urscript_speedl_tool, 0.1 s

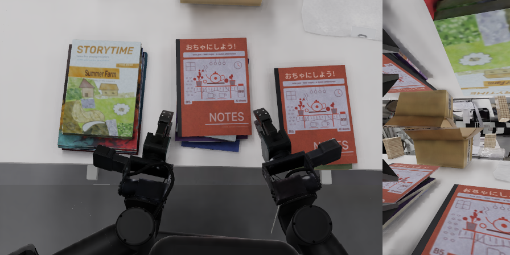R 165 1075 262, -25 50 83, 15 87 -48, 29. L -59 1077 258, 19 50 85, 12 -87 48, 29. Camera 1152, 0 98 22, 100 0 0

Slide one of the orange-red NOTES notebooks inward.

speedl(in_tool([0.000, 0.000, 0.000, 0.00, 0.00, 0.00]), a=5) # right
rq_move(188) # right
speedl(in_tool([0.000, 0.000, 0.000, 0.00, 0.00, 0.00]), a=5) # left
rq_move(188) # left
